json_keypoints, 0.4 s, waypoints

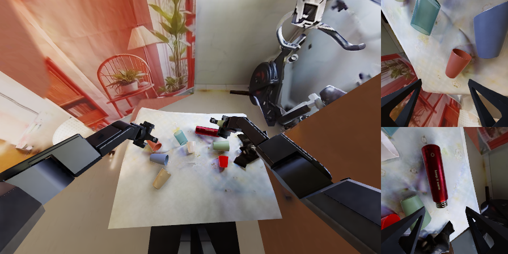R 596 -171 142, 39 15 -91, 88 -34 33, 83. L 535 271 154, 31 -17 -93, -85 40 -36, 94. Base. Camera 217 24 808, 50 0 -87, 0 -100 0
{"right": {"points": [548.4, -189.4, 251.1, 550.5, -154.1, 125.5, 641.0, -188.6, 159.1]}, "left": {"points": [497.4, 291.2, 266.1, 486.7, 293.7, 133.6, 583.5, 248.4, 174.3]}, "base": [0.0, 0.0, 0.000]}

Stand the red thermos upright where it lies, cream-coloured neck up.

{"right": {"points": [554.7, -155.3, 223.7, 544.4, -130.8, 95.8, 641.4, -150.2, 126.1]}, "left": {"points": [492.5, 284.0, 236.5, 475.5, 319.1, 109.5, 554.4, 238.9, 127.9]}, "base": [-0.2, 0.1, 0.000]}
